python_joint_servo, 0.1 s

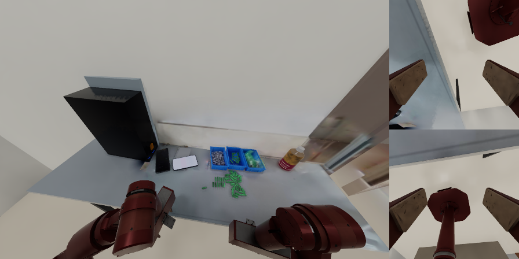R joints 160 -109 -99 -111 -19 143 17, 440 -180 47, 0 0 -100, -25 -97 0, 74. L joints 4 105 -34 -94 -38 127 35, 500 116 46, 0 0 -100, -93 37 0, 74. Base. Head 0 39. Camera 397 -1 588, 78 0 -63, 0 -100 1
right.servo_j([2.795, -1.901, -1.733, -1.938, -0.337, 2.493, 0.296])
right.gripper.move(0.074)
left.servo_j([0.062, 1.835, -0.597, -1.639, -0.669, 2.215, 0.613])
left.gripper.move(0.074)
base.move(0.000, 0.000, 0.000)
head.move(0.000, 0.677)

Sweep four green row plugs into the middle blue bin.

base.move(0.010, -0.002, 0.006)
head.move(0.000, 0.676)
